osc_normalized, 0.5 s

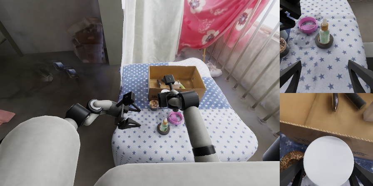R 547 -80 68, 69 14 -71, 20 -98 0, 62. L 407 61 100, -2 -86 -50, -100 2 0, 74. Base. Camera 65 62 597, 70 -2 -71, -2 -100 1

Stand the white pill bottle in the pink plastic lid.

[0.016, -0.010, 0.004, 0.000, -0.009, -0.006, -0.37, 0.000, 0.000, 0.000, 0.000, 0.000, 0.000, -0.67, 0.000, 0.000, 0.000]
